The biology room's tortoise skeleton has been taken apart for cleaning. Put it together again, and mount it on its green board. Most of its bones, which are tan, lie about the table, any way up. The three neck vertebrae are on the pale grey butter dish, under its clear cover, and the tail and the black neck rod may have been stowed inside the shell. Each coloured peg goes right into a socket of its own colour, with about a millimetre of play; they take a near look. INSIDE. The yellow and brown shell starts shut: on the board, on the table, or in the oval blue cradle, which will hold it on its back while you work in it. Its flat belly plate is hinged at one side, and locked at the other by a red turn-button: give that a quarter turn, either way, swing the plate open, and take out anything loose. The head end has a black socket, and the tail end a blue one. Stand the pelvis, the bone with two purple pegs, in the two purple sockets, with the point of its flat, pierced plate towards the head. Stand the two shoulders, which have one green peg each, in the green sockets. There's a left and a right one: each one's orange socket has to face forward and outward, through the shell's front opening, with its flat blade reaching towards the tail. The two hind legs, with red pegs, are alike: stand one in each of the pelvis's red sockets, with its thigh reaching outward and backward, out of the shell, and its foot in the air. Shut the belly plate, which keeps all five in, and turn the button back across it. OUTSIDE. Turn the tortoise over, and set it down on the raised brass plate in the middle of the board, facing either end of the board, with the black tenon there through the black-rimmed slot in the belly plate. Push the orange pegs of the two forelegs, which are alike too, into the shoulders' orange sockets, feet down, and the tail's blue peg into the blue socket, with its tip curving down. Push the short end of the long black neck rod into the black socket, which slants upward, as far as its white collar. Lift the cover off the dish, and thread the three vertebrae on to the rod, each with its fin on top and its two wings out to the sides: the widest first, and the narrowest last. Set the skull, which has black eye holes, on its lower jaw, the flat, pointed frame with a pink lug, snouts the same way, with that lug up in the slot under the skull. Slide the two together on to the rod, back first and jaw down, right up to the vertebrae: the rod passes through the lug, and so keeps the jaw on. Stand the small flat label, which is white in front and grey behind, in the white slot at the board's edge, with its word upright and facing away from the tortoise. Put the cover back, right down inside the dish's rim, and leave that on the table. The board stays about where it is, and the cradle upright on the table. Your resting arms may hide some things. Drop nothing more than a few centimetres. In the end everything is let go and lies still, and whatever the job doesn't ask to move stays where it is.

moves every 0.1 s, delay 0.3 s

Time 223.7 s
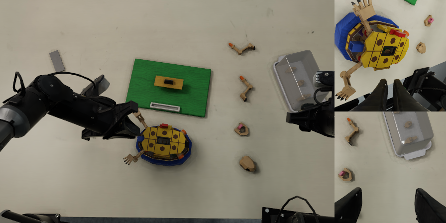C571 R575671307501592540600501494059 L480682300566575489575436513008

L510512510528541505507
L511511511528541505500
L512510511528542504500
L512510511527542504500
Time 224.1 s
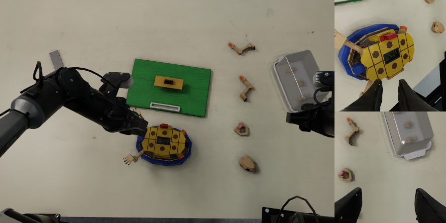C571 R575671307501592540600501494059 L482685302555582486572444459019

L514509512527542504500
L515508513526543504500
L516508513525542504500
L516507512524541504500
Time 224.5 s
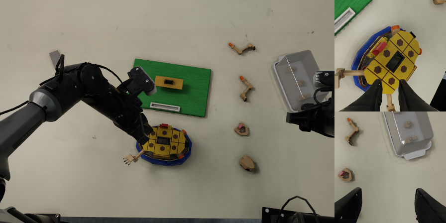C571 R575671307501592540600501494059 L486687304546588487544465417019

L513506510519531503500
L511506508514523502500
L507505506508512501500
L505505504505506501500
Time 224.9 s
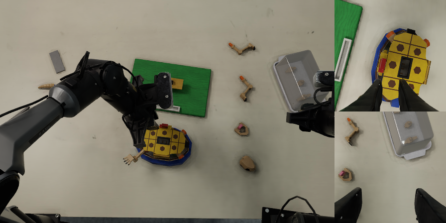C571 R575671307501592540600501494059 L490688307537592491501490401019

L504505503503503500500
L504505503
L504505503
L504505503
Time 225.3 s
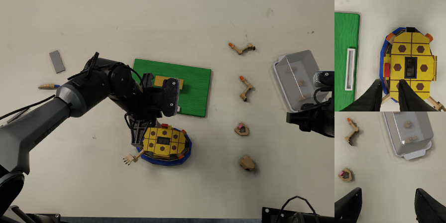C571 R575671307501592540600501494059 L491688308535594493487498401019

L503504502
L502502501
hold
hold
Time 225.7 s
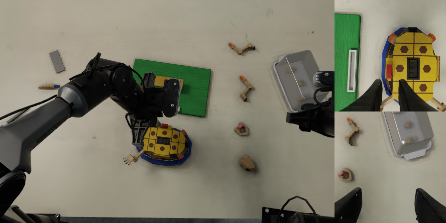C571 R575671307501592540600501494059 L491689309535594494486499401019

hold
L503505499
L505510499
L507516498
L507521497
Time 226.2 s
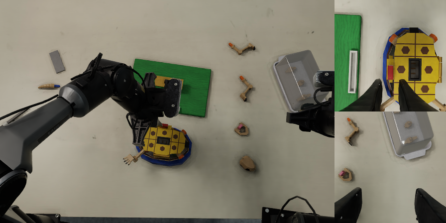C571 R575671307501592540600501494059 L492689309535594495486500401019

L506521496
L504518497
L502511497
L500506498
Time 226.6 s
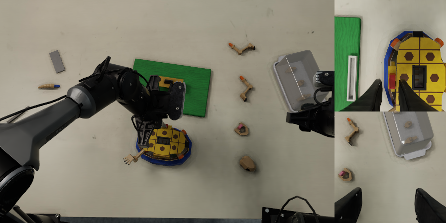C571 R575671307501592540600501494059 L494694309535594495485501401019

L499503497
L499502497
L499502497499499501481
L499502497499499501481
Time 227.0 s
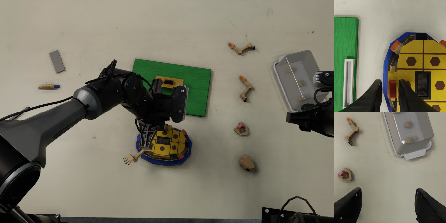C571 R575671307501592540600501494059 L495697309535594495485501401019

L499502498499499501492
L498502498499499501495
L498501498499499501495
L498502498499500501495
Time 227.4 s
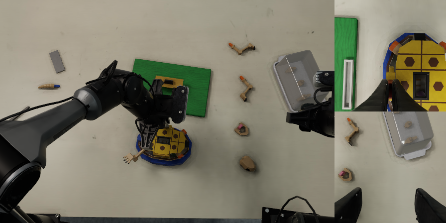C571 R575671307501592540600501494059 L496697309535594495485501401006

L499501498
L499501499
L499501499
hold
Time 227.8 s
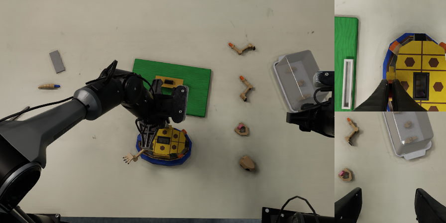C571 R575671307501592540600501494059 L496697309535594495486500401006

L499501500500494500495
L499501500500487500495
L499501500500477500495
L499501499499470500495
L498501499499466500495
L498501500499465499495
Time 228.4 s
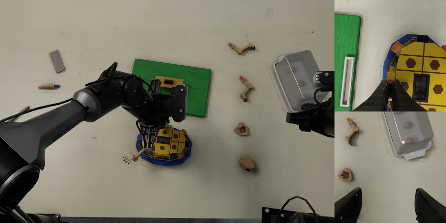C571 R575671307501592540600501494059 L496697309535594497491500400006

L498501499499465499495
L498501499499465499495
L499501499498464499495
L498501499498464499495
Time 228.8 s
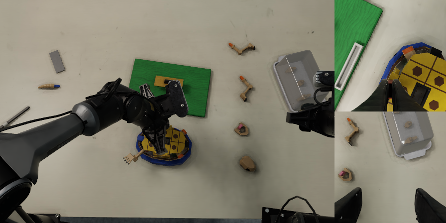C571 R575671307501592540600501494059 L496697309533594511530501405006

L498501500499464499495
L498501500499464499495
L498501500499463499495
L498501500498463499495
